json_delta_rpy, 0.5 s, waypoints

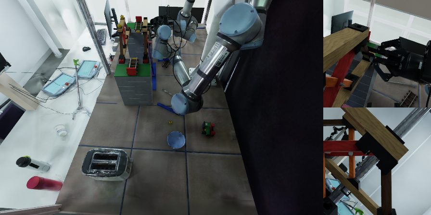R 555 -134 439, 100 8 -1, 7 -72 69, 14. L 458 33 458, 20 -86 -48, -91 -34 23, 34. Camera 384 1118 1019, 2 -57 -82, -100 -5 1

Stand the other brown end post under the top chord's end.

{"right": {"position": {"x": -1.7, "y": 0.4, "z": -1.7}, "rotation": {"roll": 0.1, "pitch": -0.1, "yaw": -0.1}, "grip": 0.32}, "left": {"position": {"x": 0.1, "y": 0.0, "z": 0.0}, "grip": 0.39}}
